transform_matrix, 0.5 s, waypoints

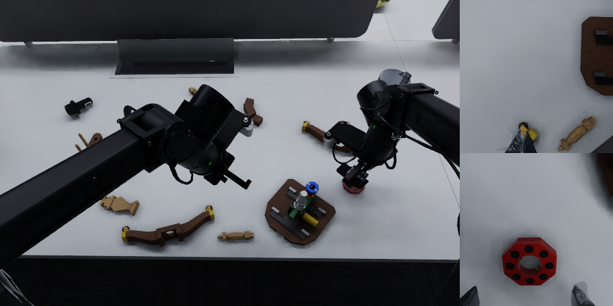R 359 -275 53, 0 0 -100, 66 -75 -1, 66. L 325 34 158, 33 -26 -91, -64 -77 -1, 0. Camera 4 4 707, 54 2 -84, -1 -100 -3
right matrix: 0.748 0.664 -0.005 0.359 0.664 -0.748 0.003 -0.275 -0.001 -0.005 -1.000 0.053; gripper: 0.066
left matrix: 0.699 -0.636 0.326 0.325 -0.581 -0.771 -0.260 0.034 0.417 -0.007 -0.909 0.158; gripper: 0.000

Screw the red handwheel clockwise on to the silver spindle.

right matrix: 0.742 0.670 0.005 0.359 0.670 -0.742 0.003 -0.276 0.006 0.001 -1.000 0.016
left matrix: 0.699 -0.637 0.326 0.325 -0.581 -0.771 -0.260 0.034 0.417 -0.007 -0.909 0.158
